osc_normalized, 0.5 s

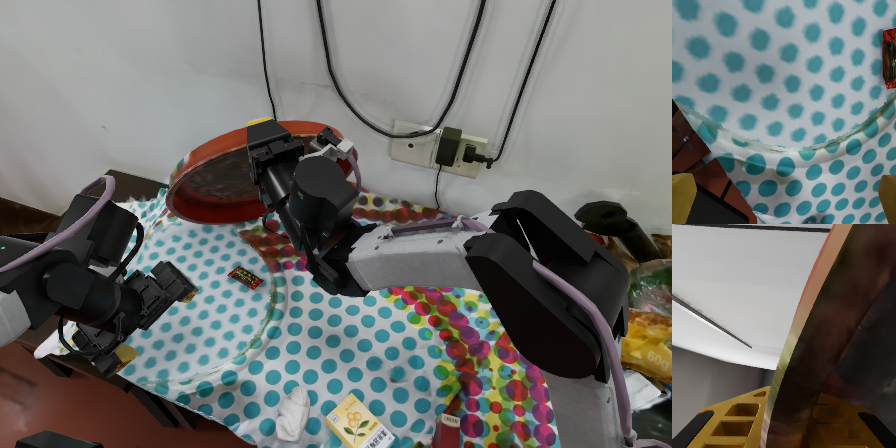R 413 111 302, 86 45 24, 22 9 -97, 8. L 203 250 123, 30 -14 -94, 68 -66 32, 94. Camera -97 -6 674, 66 1 -75, 1 -100 0

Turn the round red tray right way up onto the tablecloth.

[-0.010, 0.032, 0.273, 0.028, -0.078, -0.010, 1.00, 0.000, 0.000, 0.000, 0.000, 0.000, 0.000, -1.00]
